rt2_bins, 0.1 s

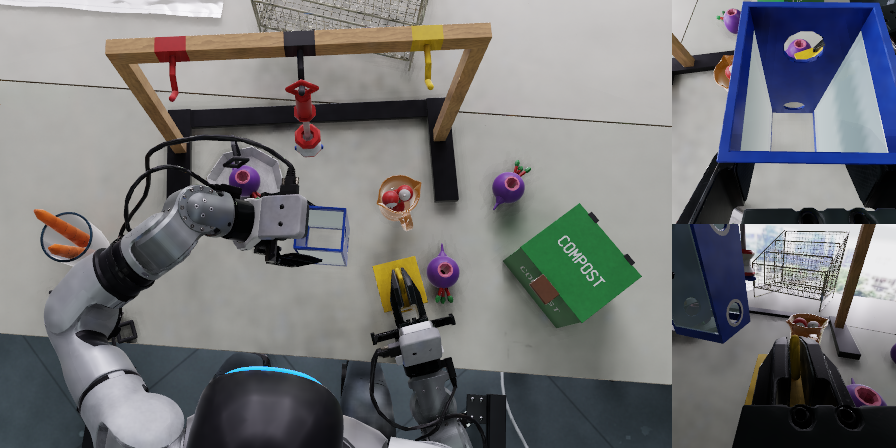R 232 -114 90, 95 32 3, 32 -94 5, 6. L 266 1 133, 5 -80 -60, -100 -3 -4, 54. Camera 86 -43 927, 24 2 -97, 10 -100 0

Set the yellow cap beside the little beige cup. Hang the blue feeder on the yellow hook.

0 128 128 126 130 125 127 255 133 122 129 126 128 133 212
